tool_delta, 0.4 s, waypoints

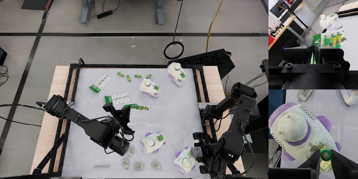R 302 863 47, -35 94 -1, -5 -1 100, 13. L -22 718 238, 53 26 81, 54 62 -56, 1. Camera 1031, 0 91 42, 100 -1 0

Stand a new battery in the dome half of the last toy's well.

R495499510500500500487 L500500500500500500499
